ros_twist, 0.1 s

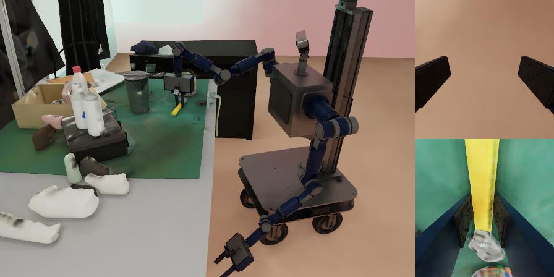R 605 -288 16, 0 0 -100, 87 -50 -1, 24. L 561 409 -515, 73 5 -68, 2 -100 -5, 86. Base. Head -26 20. Camera 879 1440 911, -20 -82 -54, -97 24 0

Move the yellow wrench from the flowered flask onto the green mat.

right_twist: {linear: {x: -0.001, y: 0.001, z: -0.011}, angular: {x: 0.00, y: 0.00, z: 0.00}}
right_gripper: {position: 0.000}
left_twist: {linear: {x: 0.000, y: 0.000, z: 0.000}, angular: {x: 0.00, y: 0.00, z: 0.00}}
left_gripper: {position: 0.086}
cmd_vel: {linear: {x: 0.000, y: 0.000}, angular: {z: 0.00}}
head: {pan: 0.00, tilt: 0.00}
